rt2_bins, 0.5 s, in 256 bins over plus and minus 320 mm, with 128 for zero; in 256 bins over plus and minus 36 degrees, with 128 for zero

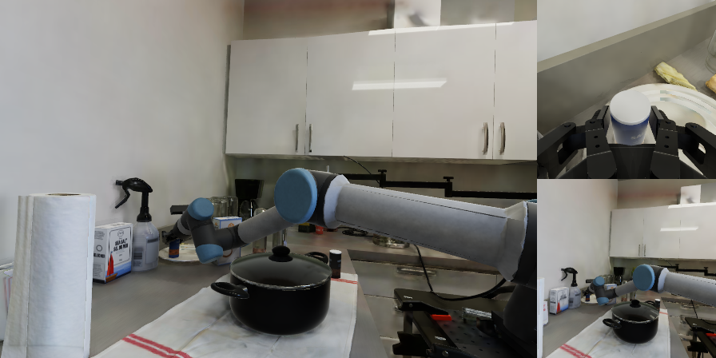R 959 -388 68, 65 -55 -53, -64 -77 0, 44. Camera 401 528 320, 21 -98 0, -98 -21 4

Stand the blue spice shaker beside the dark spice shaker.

0 128 128 128 128 128 128 255
